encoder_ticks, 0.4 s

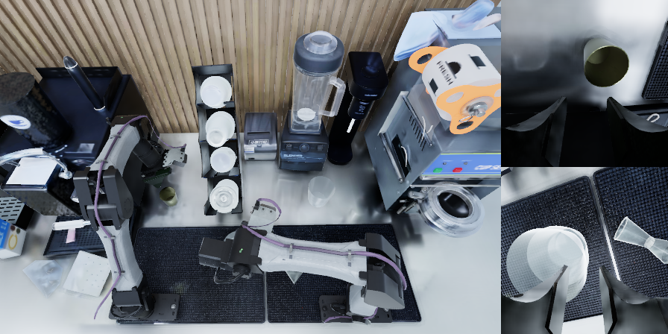R joints 79 98 84 -75 36 97, 132 -13 162, 58 -10 -81, -28 -96 -8, 34. L joints 3 125 112 -85 17 89, 392 317 108, -11 -30 -95, -99 -8 14, 45. Camera -96 -33 920, 55 3 -83, 1 -100 -3
2946,3161,2999,1196,2461,3147,34,2088,3474,3327,1086,2242,3056,45

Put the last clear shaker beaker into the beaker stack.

2819,3033,3001,1252,2412,2886,34,2088,3474,3327,1087,2242,3056,44
